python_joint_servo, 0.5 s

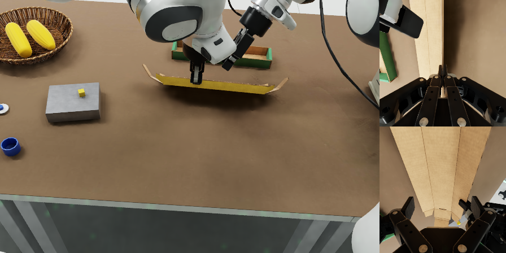R joints 13 29 -2 -96 40 100 97, 543 -113 82, -39 52 -76, -87 5 49, 87. L joints -17 20 -31 -111 28 134 32, 489 -41 76, 21 -1 -98, -98 6 -21, 4. Camera -246 -17 721, 66 -1 -75, 3 -100 4
right.servo_j([0.221, 0.500, -0.038, -1.678, 0.690, 1.746, 1.699])
right.gripper.move(0.087)
left.servo_j([-0.300, 0.347, -0.549, -1.935, 0.493, 2.339, 0.552])
left.gripper.move(0.004)

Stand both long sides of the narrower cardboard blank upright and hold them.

right.servo_j([0.221, 0.508, -0.038, -1.667, 0.689, 1.745, 1.701])
right.gripper.move(0.088)
left.servo_j([-0.291, 0.368, -0.554, -1.915, 0.461, 2.316, 0.586])
left.gripper.move(0.000)
